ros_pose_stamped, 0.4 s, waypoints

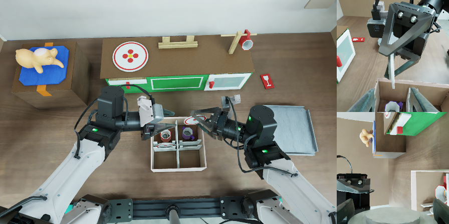R 269 -72 190, 44 86 -25, -4 -27 -96, 71. L 258 13 218, 10 -96 -26, -99 -11 2, 33. Camera 68 28 791, 35 -1 -94, -3 -100 0
right_pose: {position: {x: 0.2688, y: -0.0718, z: 0.1896}, orientation: {x: -0.778, y: 0.149, z: -0.167, w: 0.587}}
right_gripper: {position: 0.0709}
left_pose: {position: {x: 0.2585, y: 0.0129, z: 0.2180}, orientation: {x: 0.595, y: -0.526, z: 0.445, w: 0.412}}
left_gripper: {position: 0.0328}

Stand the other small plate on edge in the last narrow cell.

right_pose: {position: {x: 0.2644, y: -0.0715, z: 0.1989}, orientation: {x: -0.771, y: 0.134, z: -0.180, w: 0.596}}
right_gripper: {position: 0.0655}
left_pose: {position: {x: 0.2585, y: 0.0129, z: 0.2181}, orientation: {x: 0.595, y: -0.526, z: 0.446, w: 0.413}}
left_gripper: {position: 0.0324}
